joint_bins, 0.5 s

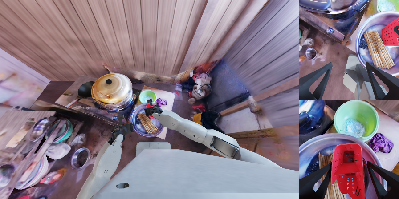R joints -20 -26 65 98 -73 -37 -53, 462 46 125, 48 18 -86, 35 -94 0, 89. L joints -38 20 -5 -134 65 54 -60, 278 251 207, 38 9 -92, 23 -97 -1, 89. Torso joints -133. Base. Head 0 62. Camera 161 59 895, 47 0 -88, 0 -100 0

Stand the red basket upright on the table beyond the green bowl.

128 128 128 128 128 128 129 237 128 128 128 128 128 128 128 253 128 128 128 128 128 128
